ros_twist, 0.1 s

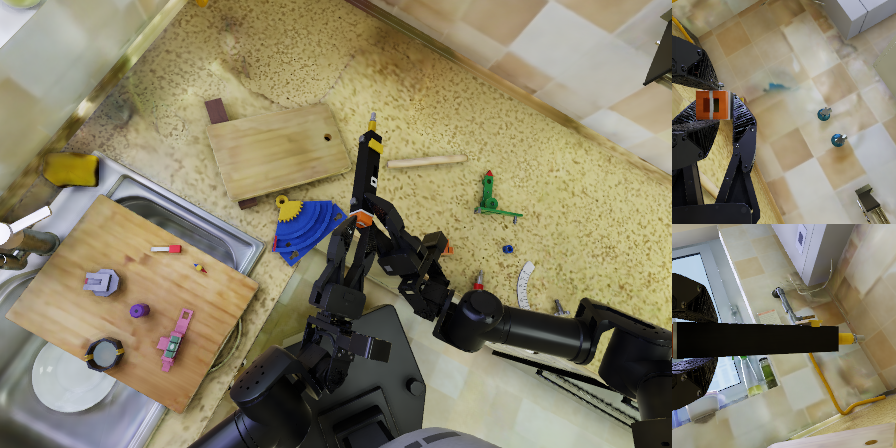R 467 -106 201, 88 35 32, 11 51 -85, 32. L 427 -84 207, 78 -62 3, -53 -70 -49, 29. Camera 363 79 799, 13 -20 -97, -36 -92 14

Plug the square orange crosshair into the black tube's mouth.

right_twist: {linear: {x: -0.001, y: -0.002, z: -0.004}, angular: {x: 0.00, y: 0.00, z: 0.00}}
right_gripper: {position: 0.000}
left_twist: {linear: {x: 0.013, y: -0.008, z: -0.002}, angular: {x: 0.00, y: 0.00, z: 0.00}}
left_gripper: {position: 0.000}
